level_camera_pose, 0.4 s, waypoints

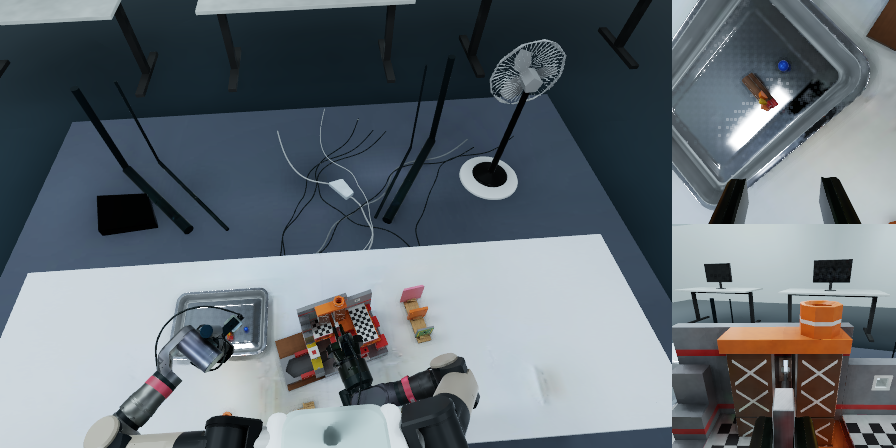R -14 1252 456, -34 3 94, 94 0 34, 11. L -390 1257 414, -3 94 35, 76 25 -61, 46. Camera 1426, -1 82 57, 100 2 0
R497813364466503594594500534011 L402814353497594535576525439046

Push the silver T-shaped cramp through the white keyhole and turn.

R495813367466502594594500534000
